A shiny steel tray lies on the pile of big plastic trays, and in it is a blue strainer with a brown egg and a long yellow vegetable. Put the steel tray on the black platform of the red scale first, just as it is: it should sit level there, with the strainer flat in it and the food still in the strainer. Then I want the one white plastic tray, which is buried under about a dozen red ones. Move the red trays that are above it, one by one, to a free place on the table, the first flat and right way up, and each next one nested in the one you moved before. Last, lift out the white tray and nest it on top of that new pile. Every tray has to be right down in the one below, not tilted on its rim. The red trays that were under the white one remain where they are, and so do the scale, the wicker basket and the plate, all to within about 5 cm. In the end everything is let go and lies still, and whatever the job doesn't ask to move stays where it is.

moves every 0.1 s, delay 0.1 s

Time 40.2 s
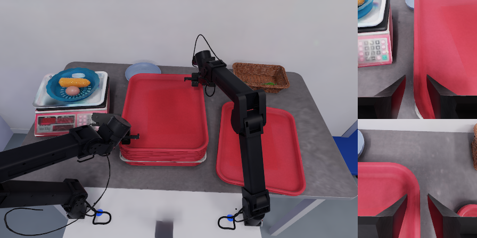C549 R534678457501578563600500499034 L450678382499566575600501500034

R498500501 L501503501
R499498500 L500501501
R499497500
R499497500
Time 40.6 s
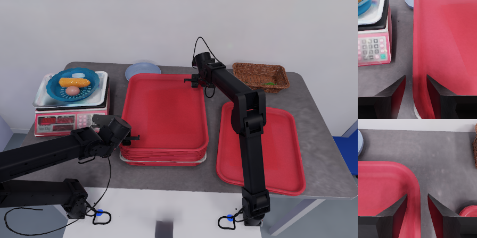C549 R534679458500577564600500499034 L450679383500566575600500500034

R499497500
R499497500501499501465 L499501500499500501466
R499498500500499501465 L499501500499500501466
R499499500500499501480 L499500500500500500480
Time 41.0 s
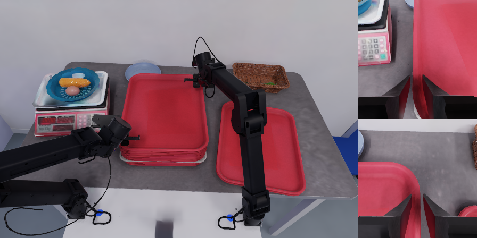C549 R534679458499577564600501500011 L450680383500566575600500500012

R499500500500500500489 L499500500500500500488
R500500500500500500489 L499500500500500500488
R500500500500500500489 L499500500500500501488
R500494500 L500494500
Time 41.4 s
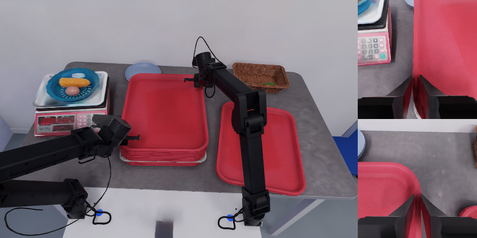C549 R534679458499577564600501500011 L450680383500566575600500500012

R500489500 L499489500
R502479500 L501479500
R504473499 L504473499
R518476496 L517477496
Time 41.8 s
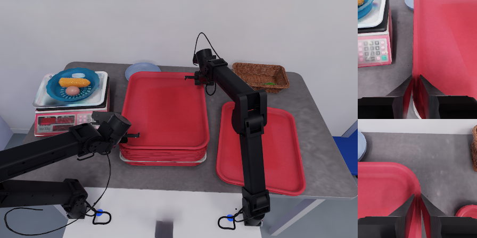C549 R534674457499577564600501500011 L450675382500567574600500500012

R531482493 L530483493
R547488489501501499490 L543489491
R554492486 L549493490501501500490
R558493486501502499490 L552494491501501500490
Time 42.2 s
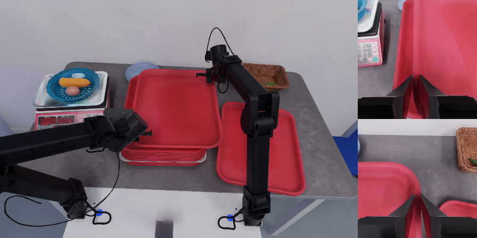C549 R552669452501578563600501498011 L467669379501568574600500499012

R557492487502502500490 L551494492502501501490
R557493486503502500490 L549495493502502501490
R557494485503502500490 L548496494503502501490
R557494485503502500490 L548496495503503501490
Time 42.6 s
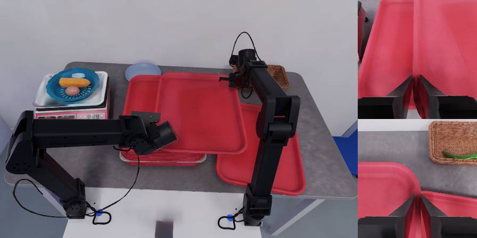C549 R575669445503578562600500494011 L488669375504568573600500494012

R557494485503502500490 L548497495503503501490
R557495485503502499490 L548497495502503501490
R558496485503503499490 L549497495502503501490
R558496485503503499490 L549498496503503500490
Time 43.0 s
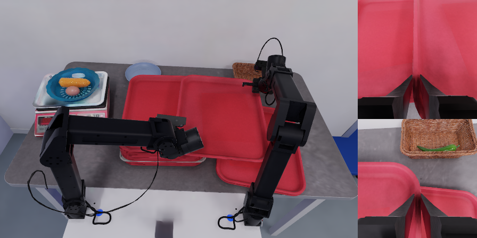C549 R596669438506578562599501489011 L505669372508568573599500490012

R557495486503502499490 L549499495503503500490
R557498486502502499490 L550501495503503500490
R558503486502502499490 L550503495502503501490
R554515487502502499490 L548515497502502501490
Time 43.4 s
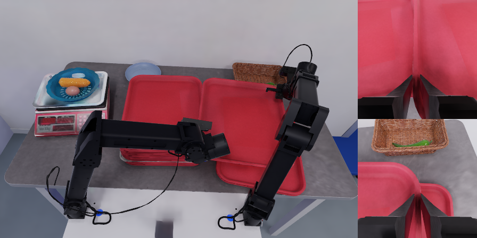C549 R620670430510578562599501484011 L525670370512568573599500485012

R551523489502502499490 L544525498502502500490
R542536493 L537538499503502500490
R535545495502501499490 L532547499
R524546498 L523548499
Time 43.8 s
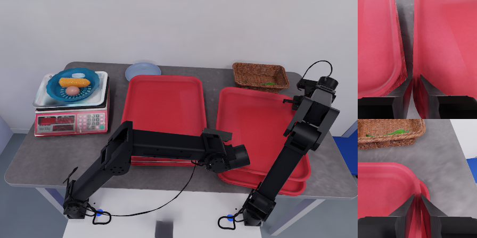C549 R640685424512578562598501479011 L543685368514568572598500481012

R515543501 L515545500
R506530504502499498490 L507533502
R502520504 L503524503
R501511504 L501514503
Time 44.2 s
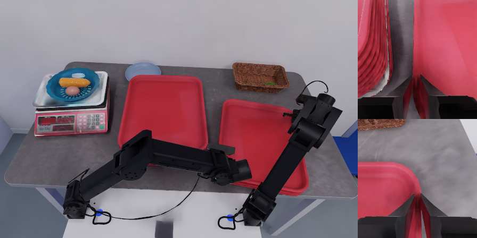C549 R643700423513578562598501479011 L546699367514568572598500480012

R500508504 L501510503
R500503504 L500505503
R500501503 L500503503
R500501502 L500502502
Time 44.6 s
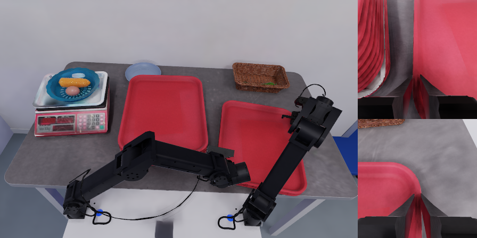C549 R643701424512577563598501480011 L547701367515567573598499481012

L500502502
L500501502
L500501502
hold
hold
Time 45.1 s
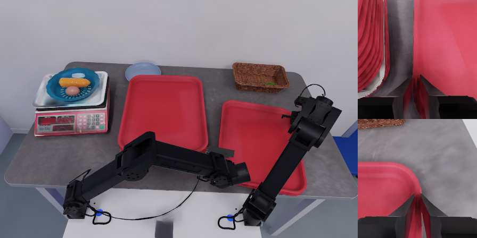C549 R643701424513576563598500480011 L547702367514567573598500481012

hold
hold
hold
hold
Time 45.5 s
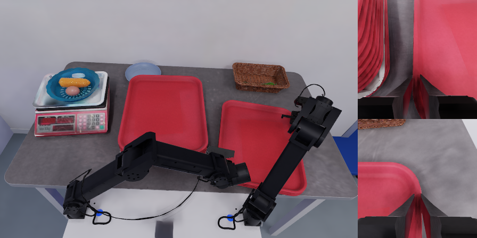C549 R643701424513576563598500480011 L547702367514566574598500481012

R500500499500500500524 L499500501500500500524
R500499499500500500524 L499499501500500500524
R499492499500499501518 L499493499499500500518
R498485500 L499487498
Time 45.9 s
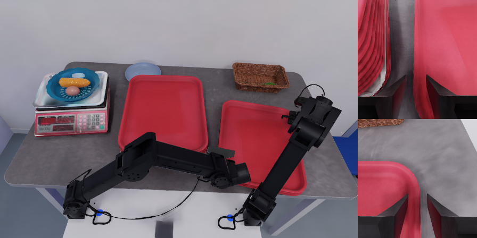C549 R644702424514577563598499479033 L547701368514564575598501481033

R495474497 L496477495
R492469494 L493470492
R476472485 L479473480
R461478476 L466479470
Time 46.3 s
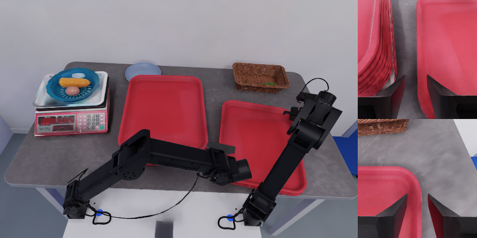C549 R641692421514576563598499480034 L543692366514565575598502481035

R446479480500497502500 L455480469497498499500
R441476488500497502500 L449477474497496499500
R435476503500496502500 L444477488498494498500
R434479512500496502500 L443480498498494498500
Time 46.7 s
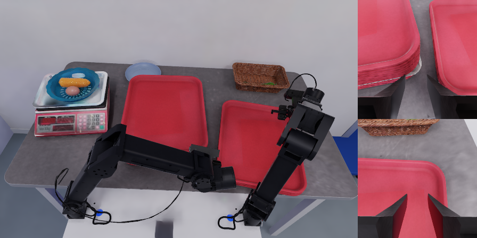C549 R618682418511576564599498485034 L523683357511565575599502483035

R434483519500496503500 L444484506498494499500
R436484521499497503500 L445485509498494499500
R437484525500497502500 L445488511499494499500
R437486527500497502500 L446489512499494499500
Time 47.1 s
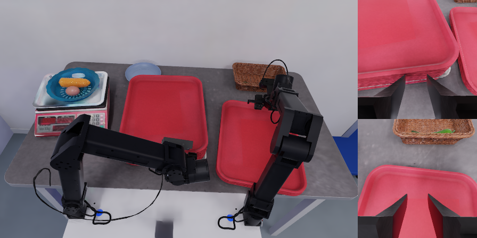C549 R595677426506576564600499492034 L505677360507565576599501490035

R438492528499498502500 L446493515498495499500
R439495529499498502500 L446496517498495499500
R439497530499498502500 L447500518498496499500
R439498530499498501500 L449501518497498499500
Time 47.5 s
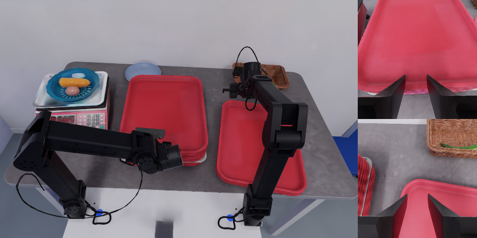C549 R567674441501576565600499499034 L480674369500564577600502499035

R439498529 L447502520497499499500
R439499529499500501500 L447502522
R447500525 L453503521498502498500
R455502520 L460503519498503498500
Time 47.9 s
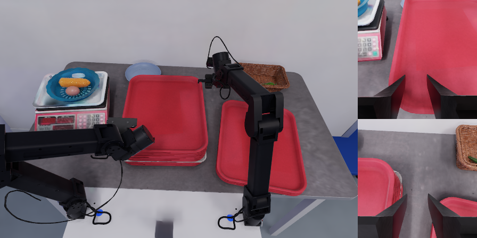C549 R542674454499576565600499502034 L458674379495565576600502504035

R472502513 L475502513498504498500
R483502507 L487501507499505498500
R495501503 L498501502499504497500
L503500499499503497500
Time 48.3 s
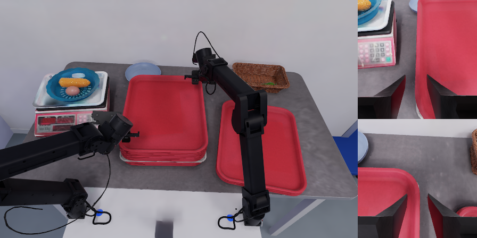C549 R533674458500576565600499501034 L449675383495565576600503503035

L505500498499503496500
L505500498499502496500
L505500498499502496500
L505500498499502496500
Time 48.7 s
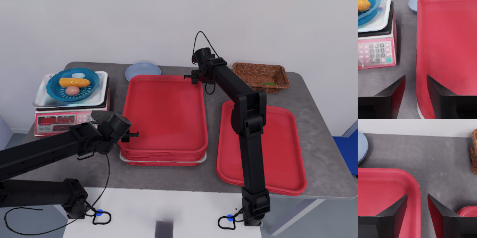C549 R533674458500577564600499500034 L449675383497566575600503502035

L504500499499501497500
L502500500
hold
hold
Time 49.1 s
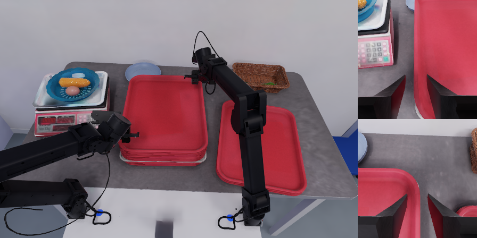C549 R534674458500577564600499500034 L450675383499567575600501500035

hold
R500503500 L500502500
R499506500 L500505500
R499513500 L500512500
R499517500 L500518500
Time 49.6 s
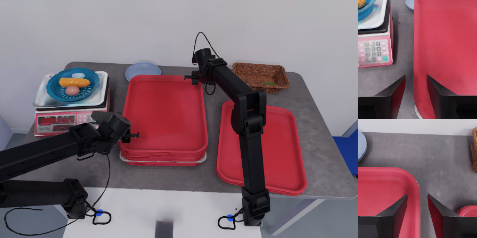C549 R534677457500577564600500500034 L450677383499566575600501500035

R499514501 L500515500
R499507502 L501510501
R499503502 L501505501
L500503500
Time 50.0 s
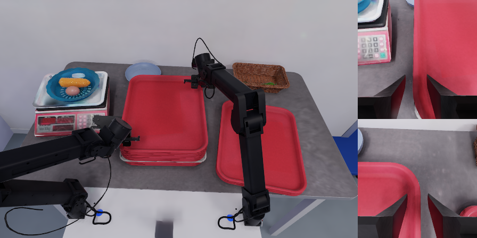C549 R534681458500577564600500500034 L450681383499566575600501501035

hold
hold
hold
R500500500501500501465 L499501500500500500465
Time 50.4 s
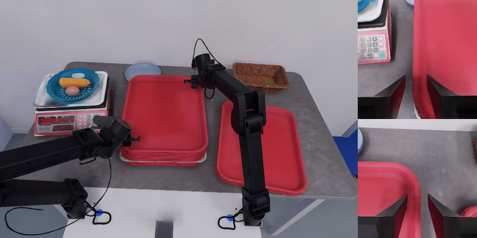C549 R533681458500577564600500500034 L450681383499566575600500501035

R500499500501500501465 L500501500500500500465
R500498500501500500480 L500500500500500500480
R501497500501500500488 L500500500500500500489
R501497500501500500487 L500500500500500500489
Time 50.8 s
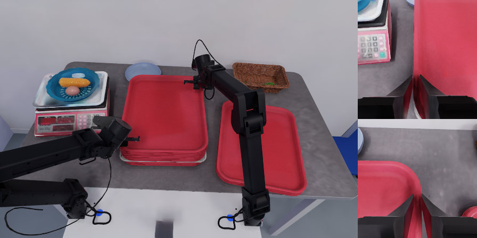C549 R533682458499577564600501500013 L450682383499566575600500501011

R500497500500500500488 L500500500500500500489
R500491500 L500494500
R500486500 L500488500
R502478500 L502478499
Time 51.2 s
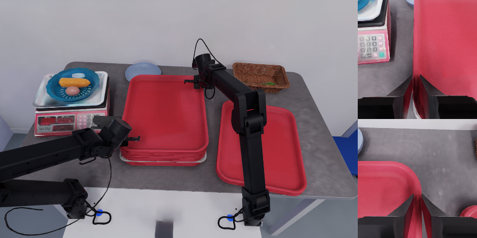C549 R534680457500577563600500500013 L450681383500567574600499501011

R505472499 L504472498
R521475495 L519476496
R536482492 L534483493
R550490488501501500490 L547490491501501501490
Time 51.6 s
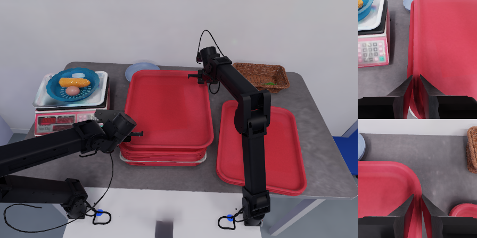C549 R542671455500578563600500499013 L458672381501567574600499500011

R556493486 L551492490501501501490
R559494485502501500490 L552494491501502501490
R558493485502502500490 L551494492502502501490
R558495485502502500490 L550495493502502501490
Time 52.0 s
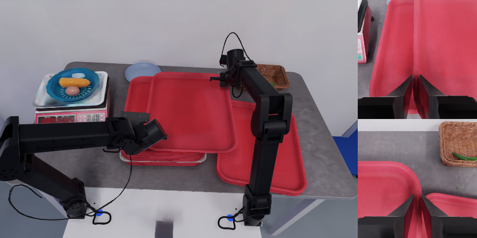C549 R566671448503578562600500495013 L480671376504568574600499496011

R559496485503502500490 L551496493502503501490
R560497484503502500490 L550497494502503501490
R559496485503502500490 L550497495502503501490
R559495485503502500490 L550496496503503501490
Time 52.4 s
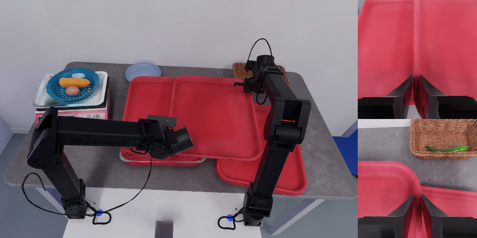C549 R588671440506578562600500490013 L498671373507568573600499491011

R559496485503503500490 L550497496503503501490
R560497484502503500490 L551498496503503501490
R560499484502502500490 L551499495502503501490
R559508485502502500490 L551506496502503501490
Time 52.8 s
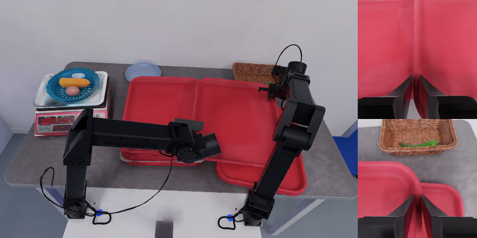C549 R616671431510578562599500484013 L522671370512567573599499485011

R557515486501502500490 L549514497502503501490
R552528489 L546527497502502501490
R548537491502501500490 L543536498502502501490
R534544495 L532544499503501501490
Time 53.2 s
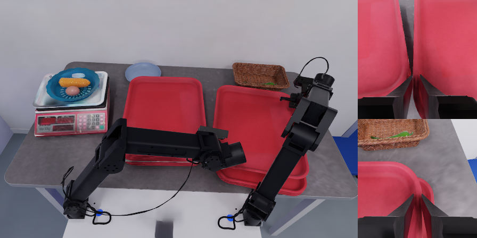C549 R638682425513578562598500480013 L541682368515568572598499481011

R523545499 L523546499503500501490
R510534504 L511535501503499501490
R503524505 L503526503503499501490
R499514505 L499515504503499501490
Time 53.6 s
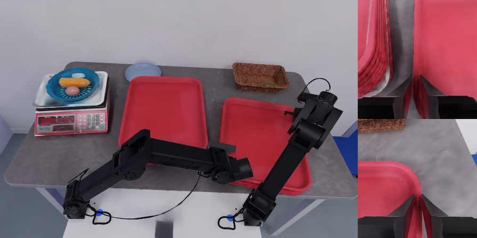C549 R644696423513578561598500479013 L547696366515568572598499480011

R499510505 L499511504503499501490
R499504505 L499505504503499501490
R500502503 L499503504
R500501502 L499502503
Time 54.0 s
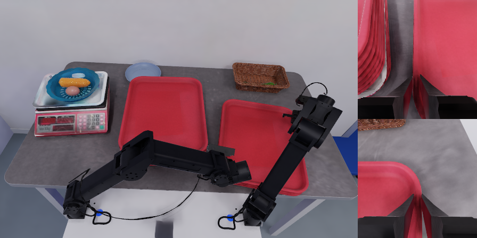C549 R643699423512577563598501480013 L547699367515567572598499481011

R500501502 L499502503
R500501502 L499501503
R500501502 L499501503
R499501502 L499501503
L499501502
L499501502
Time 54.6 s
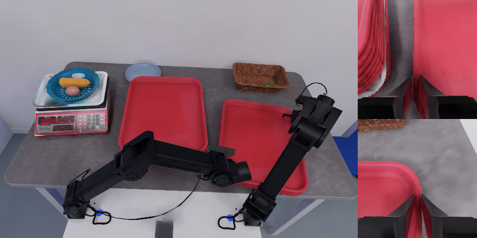C549 R643700424512576563598501480013 L547699367515566573598499481011

L499501501
hold
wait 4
R500500499499500500523 L499500500500500501524
R500499499499500500523 L499499500500501501524
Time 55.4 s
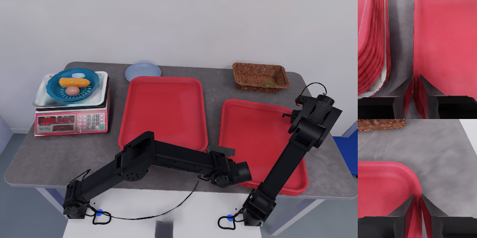C549 R644700424513576563598500480015 L547699367514566574598500481014

R499492499500500500517 L499493499499501500518
R499485499 L501485497
R497468500 L498467496
R494457499 L496453496
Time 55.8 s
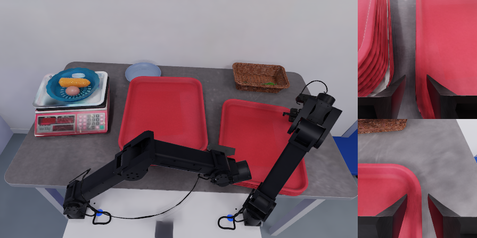C549 R643694424513576563598499480035 L546695368513565575598502481034

R481453499499499501500 L485449495
R469457499 L473452495498500499500
R452470505498498503500 L460466497498498500500
R444480510499498503500 L451478499498497500500
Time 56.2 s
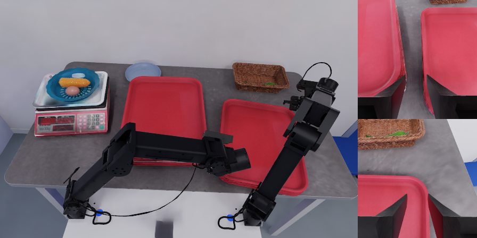C549 R635678426513576564598498482035 L538679368513565575598501482034

R437492515499497502500 L446489502498496499500
R435498516499497502500 L447493504498496497500
R436500519499497502500 L448496505499495496500
R437499521500498501500 L450498504499495496500
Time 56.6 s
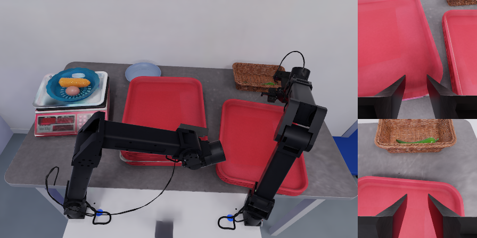C549 R610675433508577564599499489035 L516675371507566575599504487034

R437499521501498501500 L450499504499496496500
R438499522501497501500 L450499505499496496500
R439500522500498501500 L450499505499496496500
R438501521500498501500 L450500505499496497500
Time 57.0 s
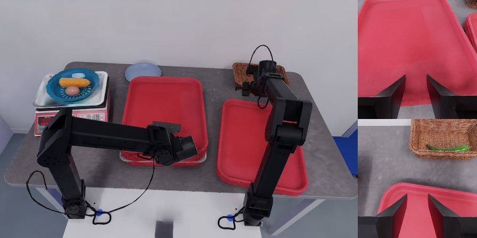C549 R584675442503576564600500496035 L495676374502565576600503494034

R437501519500498501500 L449501505498497497500
R438502519499499501500 L448501506498498497500
R438502518499500501500 L447502507498499497500
R438504516499500500500 L447502509498500497500
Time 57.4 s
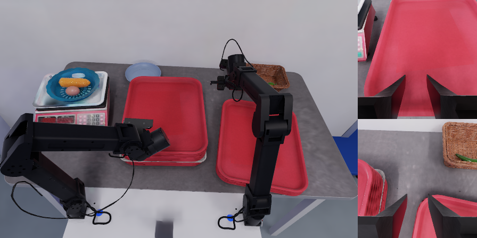C549 R557675451499576565600500501035 L472676378497565576600503502034

R447504513 L453502509498502497500
R455504511 L460501508499504497500
R473503507498503500500 L476501505499505497500
R484504503498502500500 L488499503499505497500
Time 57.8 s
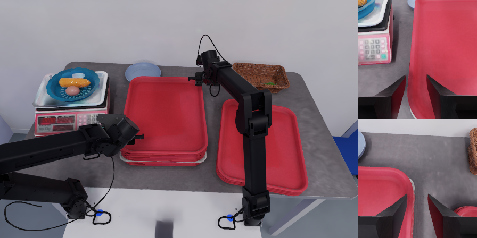C549 R534676457498576565600500503035 L450677382495566575600503504034

R497503501 L499499501500504497500
R501502501 L505498499500503496500
R502502500 L507498498500503496500
R503502500 L507498498500503496500
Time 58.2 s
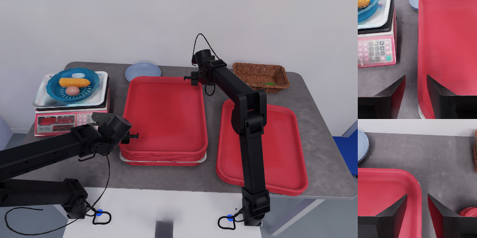C549 R533676458499576565600500502035 L448678383495566575600504503034

R502502500 L507498498500503496500
R502502500 L507498498500503495500
R502502500 L505499499500502497500
R502501500 L503499499
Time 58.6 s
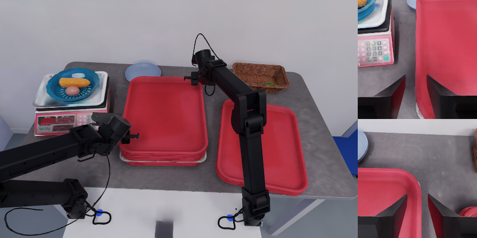C549 R533676458499577564600500501035 L449677383498566575600502501034

hold
hold
hold
hold
